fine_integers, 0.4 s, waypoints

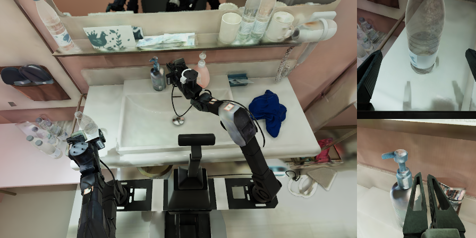R 489 83 268, 87 49 0, 49 -87 0, 6. L 194 425 165, 85 41 -33, 44 -90 0, 94. Camera -152 41 879, 51 1 -86, -1 -100 -1
48916,8264,26839,-19356,-4989,-19375,566,19398,42516,16514,-23111,-5278,-16331,9441

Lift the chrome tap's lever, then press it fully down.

50619,7642,26839,-19496,-5078,-19292,454,19398,42516,16501,-23128,-5264,-16304,9527
